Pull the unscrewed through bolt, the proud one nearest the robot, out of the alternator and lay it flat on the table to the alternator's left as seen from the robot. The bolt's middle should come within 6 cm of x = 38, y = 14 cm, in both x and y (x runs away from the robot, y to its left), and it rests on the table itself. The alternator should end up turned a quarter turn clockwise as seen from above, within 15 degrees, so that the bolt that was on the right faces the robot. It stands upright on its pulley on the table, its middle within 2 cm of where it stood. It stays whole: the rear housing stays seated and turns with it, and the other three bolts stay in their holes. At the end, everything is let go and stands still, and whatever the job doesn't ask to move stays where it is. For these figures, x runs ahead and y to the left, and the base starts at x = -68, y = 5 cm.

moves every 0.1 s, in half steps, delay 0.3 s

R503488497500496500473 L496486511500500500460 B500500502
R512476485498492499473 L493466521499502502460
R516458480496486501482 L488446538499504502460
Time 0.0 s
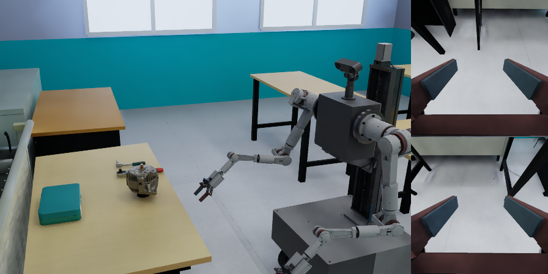C520 R487791792430566473465502594078e623751848 L570804609431567473465502594079e710754656 E500526

R520444475495482502500 L485432554499506502472
R520432475495478502500 L478414566501506504488
R524422470495474502500 L477406575501506504500
R525418473495476502500 L475404580501506504500
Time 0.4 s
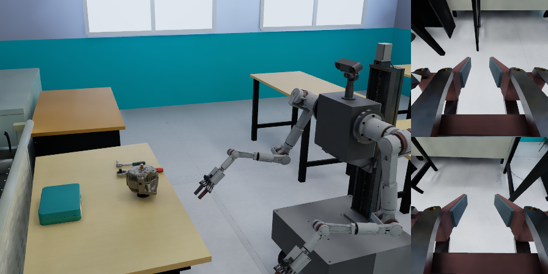C520 R489782789432564465457503590050e622751851 L569795616430567474467502595026e708754660 E500526

R524416470494476504500 L475400580501508504500
R523418472494474504500 L476400578501508504500
R525418471495474502500 L476402577500506506500
R524418470495474502500 L475402580500506506500
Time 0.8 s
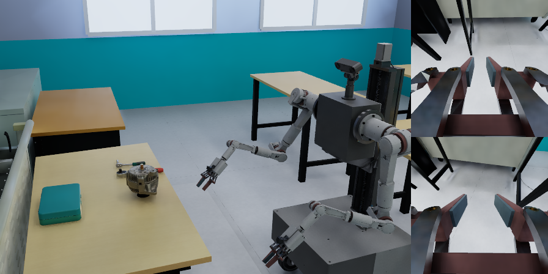C520 R494767784438563453442504581050e618749857 L565778631429566477471502596023e704754666 E500526

R524416470494474504500 L477402581501508504500e441492493
R523416472494474504500 L475402580501508504500e434488478
R525416473495474502500 L476402578499508504500
R523414472495476502500 L478400579499508504500
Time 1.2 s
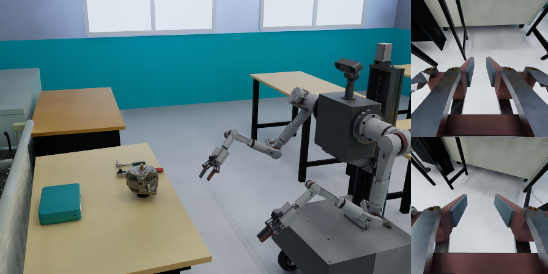C520 R500748778448559438425505566051e608745861 L559756652425564482477500597023e691753673 E500526

R523416472494474504500 L477402581501508504500e416474491
R524414470494474504500 L475400580501508504500e411466476
R525414471495474502500 L476400577498508506500
R525414471495474502500 L478402579500506506500
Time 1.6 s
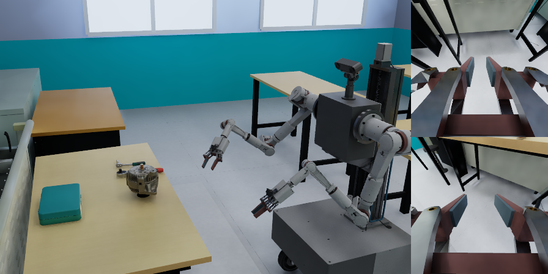C520 R505729772460555427414504550051e598740861 L554735669423563486482500598023e675748674 E500526

R525414473494474504500 L476402577501506504500e406446496
R525414471494474504500 L478402579501508504500e402436483
R525414471494474504500 L477400575496508505500
R525414471496474505500 L476400577499506504500
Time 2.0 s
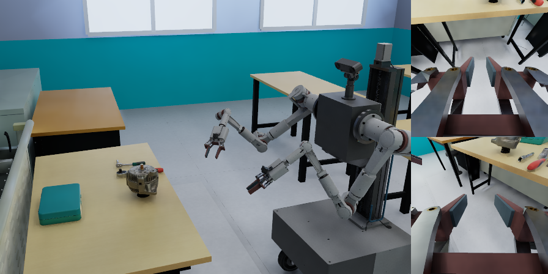C520 R509714768472552420407504535051e587733858 L550718684421561489486500599023e659741676 E500526

R525414471497474503500 L478404579501506504500e419422513
R522422474495476502500 L482414568501506504500e427424490
R521434478495480502500 L485424552499506504500
R517452483497486503500 L490450535
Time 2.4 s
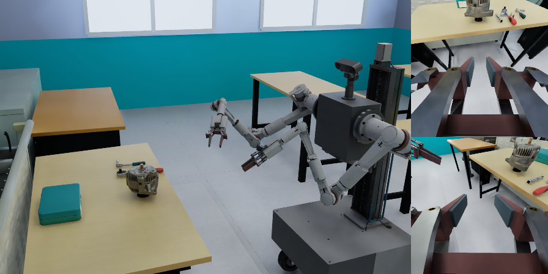C520 R514696763486550414402501517051e576724854 L544697701420559493491500600023e641727680 E500526

R513468488497490501500 L495468526499502502500e468460478
R509484493498492499500 L498482510e478476473
R506494494 L499494496
R506498496 L501502496
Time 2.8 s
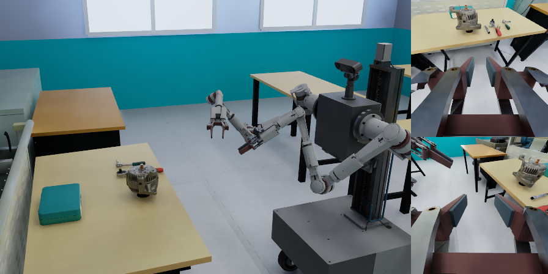C520 R517684759495547412400499505051e568716849 L541684713419558496495499600023e630714681 E500526

R506500496 L501502496
R506500496 L501502496
R505500498 L501500496
hold
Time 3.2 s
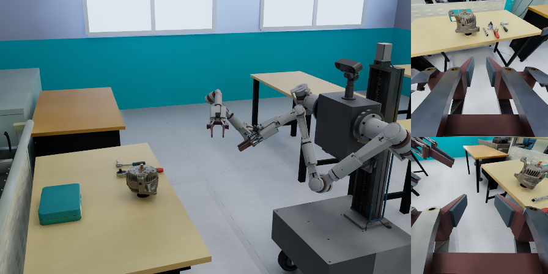C520 R517683759497547412400500503051e567715848 L541681714418557496495500600023e627711679 E500526

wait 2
B505500500
B510500500
B514500500
B518501500
B519501500
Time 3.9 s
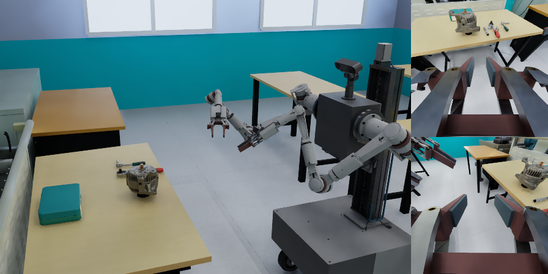C520 R517683758498547412400500503051e567715847 L541682713418557496495500600023e626711678 E500526

B519501500
B519501500
B519501500
B519501500
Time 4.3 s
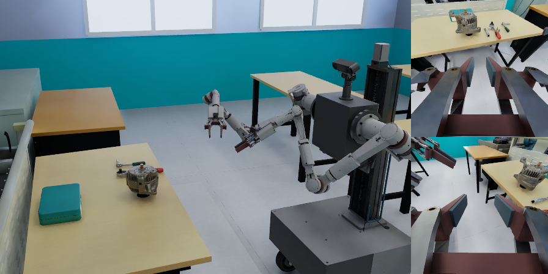C520 R513683757498547412400500503051e563715846 L536682712418557496495500600023e623711677 E500526

B519501500
B519502500
B519502500
B519502500
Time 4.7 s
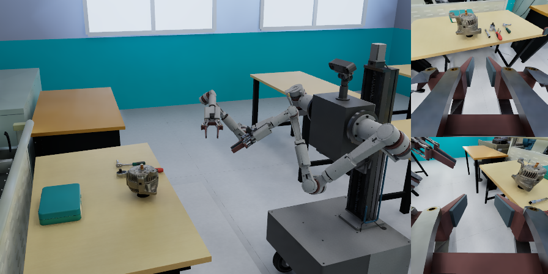C520 R508683755498547412400500503051e558715844 L532682710418557496495500600023e618711675 E500526

B519502500
B519502500
B519502500
B519502500
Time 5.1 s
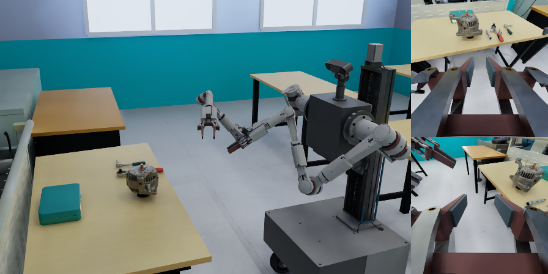C520 R504683754498547412400500503051e554715843 L528682708418557496495500600023e614711673 E500526

B519501500
B519501500
B519501500
B519502500
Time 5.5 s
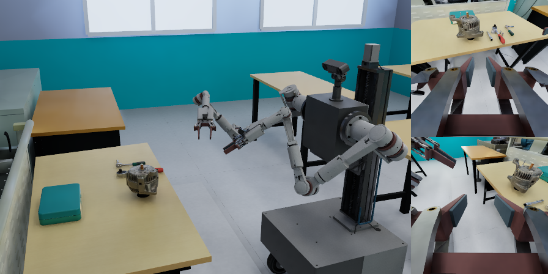C520 R500683752498547412400500503051e549715841 L523682707418557496495500600023e609711671 E500526

B519502500
B519502500
B519502500
B519502500
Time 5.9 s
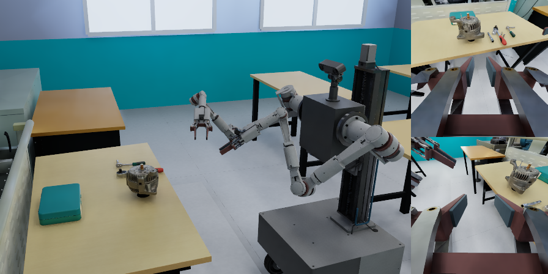C520 R495683750498547412400500503051e545715839 L518682705418557496495500600023e605711670 E500526

B519502500
B519502500
B520502500
B520501500
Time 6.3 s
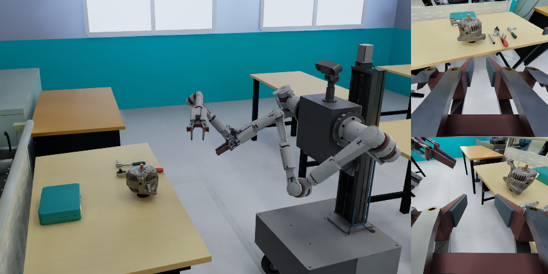C520 R490683748498547412400500503051e540715837 L513682703418557496495500600023e600711668 E500526

B520501500
B519501500
B519502500
B519502500
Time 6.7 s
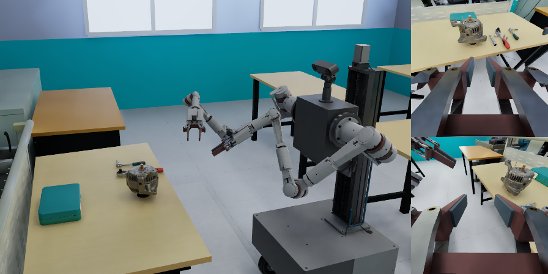C520 R486683746498547412400500503051e536715835 L509682701418557496495500600023e596711666 E500526

B519502500
B519502500
B519502500
B519502500
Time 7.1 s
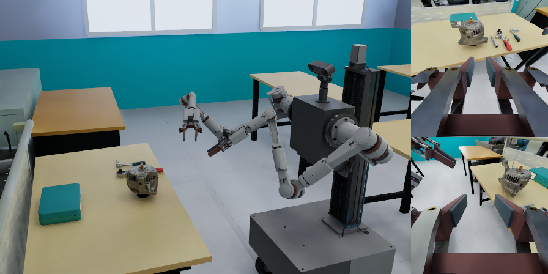C520 R481683744498547412400500503051e531715833 L505682699418557496495500600023e591711664 E500526

B519502500
B519502500
B519501500
B519501500
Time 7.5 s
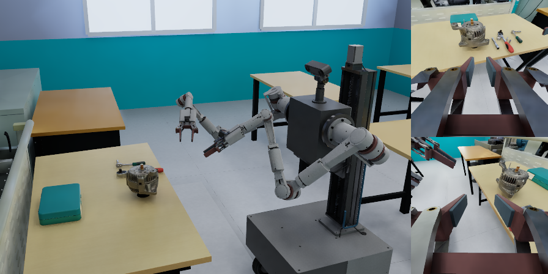C520 R477683742498547412400500503051e526715831 L500682697418557496495500600023e586711662 E500526

B519501500
B519502500
B519502500
B519502500
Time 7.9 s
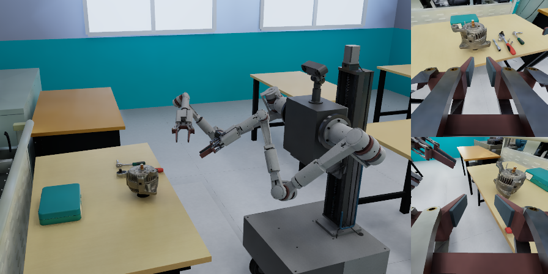C520 R472683741498547412400500503051e522715830 L495682696418557496495500600023e582711660 E500526

B519502500
B519502500
B519502500
B519502500
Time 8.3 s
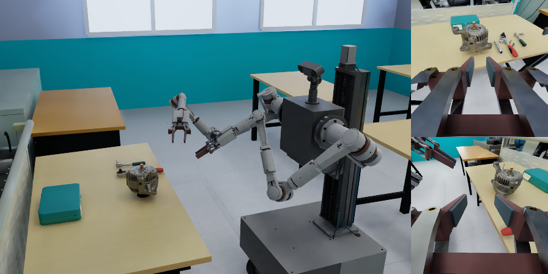C520 R468683739498547412400500503051e517715828 L491682694418557496495500600023e577711659 E500526

B519501500
B519501500
B519501500
B520502500
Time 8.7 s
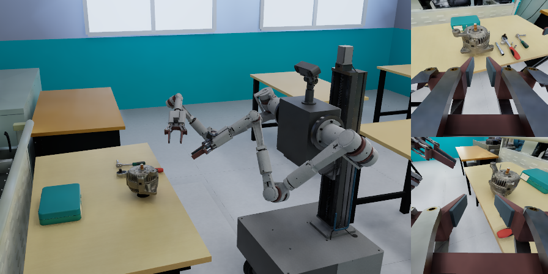C520 R463683737498547412400500503051e512715826 L486682692418557496495500600023e572711656 E500526

B520502500
B520502500
B519502500
B519502500
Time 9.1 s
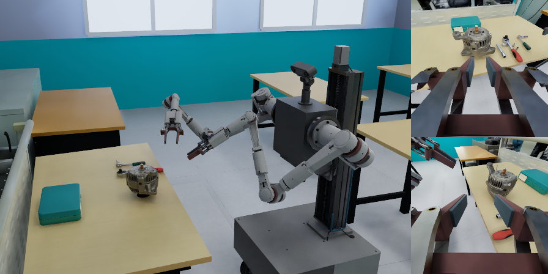C520 R458683735498547412400500503051e508715824 L482682690418557496495500600023e568711655 E500526

B519502500
B519502500
B519502500
B519502500
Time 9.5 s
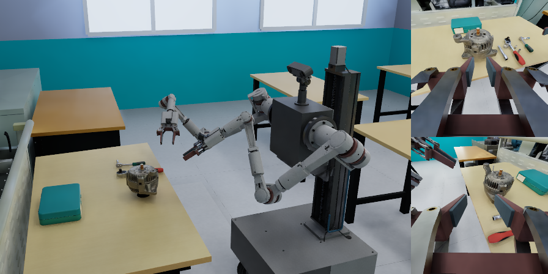C520 R453683733498547412400500503051e503715822 L476682688418557496495500600023e563711653 E500526

B519501500
B519501500
B519501500
B519502500
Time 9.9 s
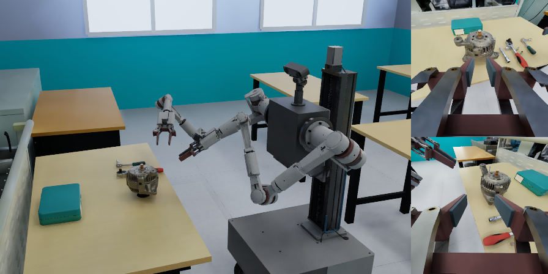C520 R449683731498547412400500503051e498715820 L472682686418557496495500600023e558711651 E500526

B519502500
B519502500
B519502500
B514501500
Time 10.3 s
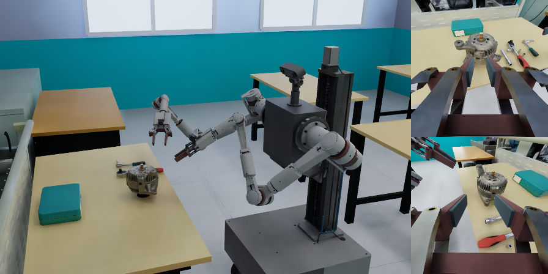C520 R445683730498547412400500503051e494715819 L468682684418557496495500600023e554711649 E500526

B509501500
hold
hold
hold
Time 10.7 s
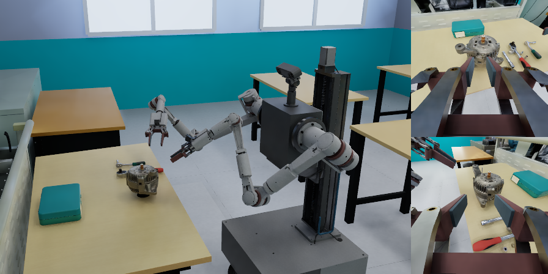C520 R440683728498547412400500503051e490715817 L463682683418557496495500600023e550711648 E500526

hold
L486514503499502502500
L469526508501502504500
L457536506500502506500e503510446
L451540506499504508500e502508435
L460530498497502509500
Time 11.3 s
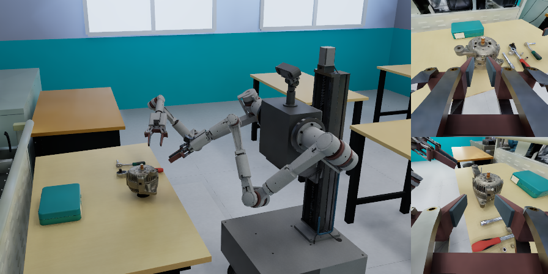C520 R440683728498547412400500503051e489715817 L460684683417556497496500600023e550712644 E500526

L471524498500500506500
L485512499
L498506499e498498487
Le498496489
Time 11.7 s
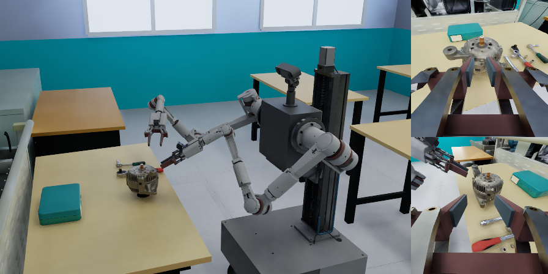C520 R440683728498547412400500503051e489715817 L452690684414551498498500600023e551715637 E500526

hold
hold
hold
L491504501497502501500
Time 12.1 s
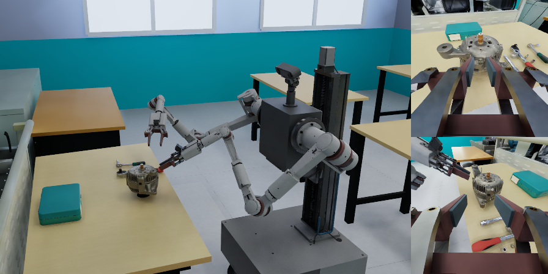C520 R440683728498547412400500503051e489715817 L451692684414551498498499600023e552715635 E500526

L482506502
L481508500
L483510500
L487508500e497492486
L490506498e495492485
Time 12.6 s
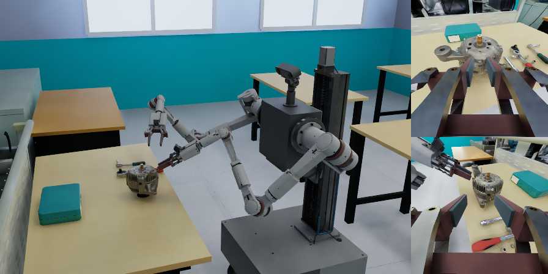C520 R440683728498547412400500503051e489715817 L449692685413550499499500600023e552715635 E500526

L494502498
hold
hold
hold
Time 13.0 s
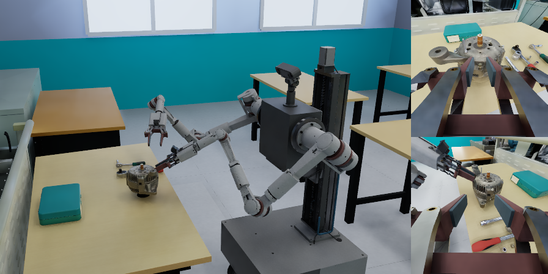C520 R440683728498547412400500503051e489715817 L446694684413550498498501600023e551714633 E500526

L498504499500500500478
L497506501500500500478
L500504500500500500488
L500502500500500500493
L500492500500500500493
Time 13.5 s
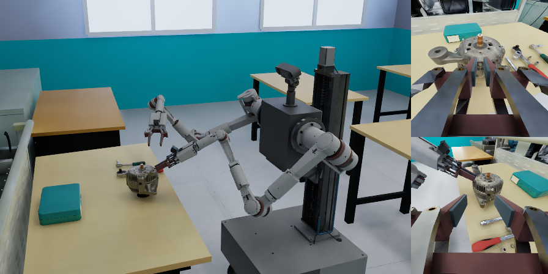C520 R440683728498547412400500503051e489715817 L445694684413549498498501600008e551714633 E500526

L500484500500500500493
L500478500
L500472500
L499470502
L499480502e487478489
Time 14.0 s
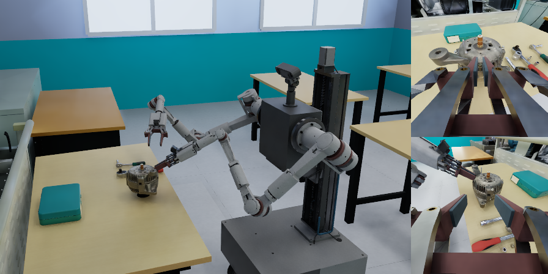C520 R440683728498547412400500503051e489715817 L445693684413550498499501600008e550713633 E500526

L500480500e486476486
L501472498
L500470500
L499474502
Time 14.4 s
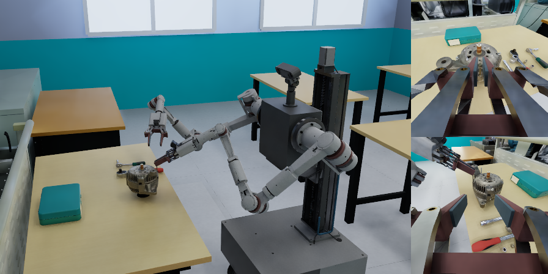C520 R440683728498547412400500503051e489715817 L445687685413550499499500600008e548709633 E500526

L499474502
L500474500e485470488
L500476500e485470482
L498484499
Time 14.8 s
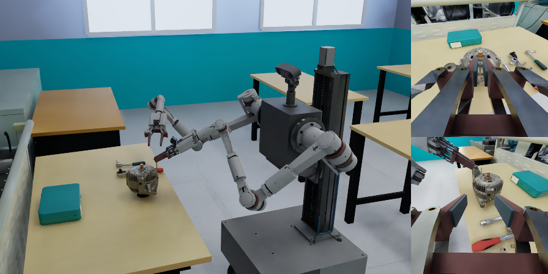C520 R440683728498547412400500503051e489715817 L445682684413550498499501600008e545704632 E500526

hold
hold
hold
L504496495506494496493
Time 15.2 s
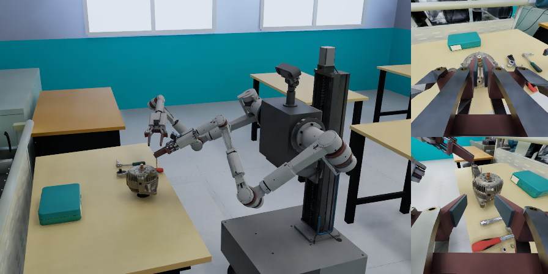C520 R440683728498547412400500503051e489715817 L445678685413549499499500600008e543700632 E500526

L507490492510488489493
L510484484519478483493
L515480476525468479493e474440525
L517484472527466478493e472432511
L516482461525466477493
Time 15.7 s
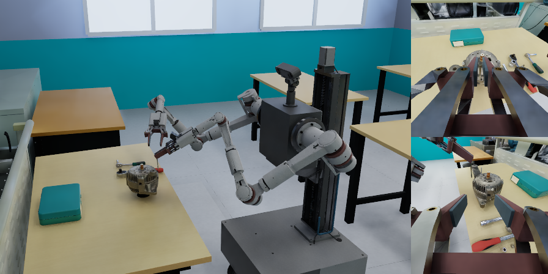C520 R440683728498547412400500503051e489715817 L447678682417555495491495599008e541698634 E500526

L518492457525468477493
L516500455525468477493e487454495
L516506450528466476493e487454478
L516506444525466477493
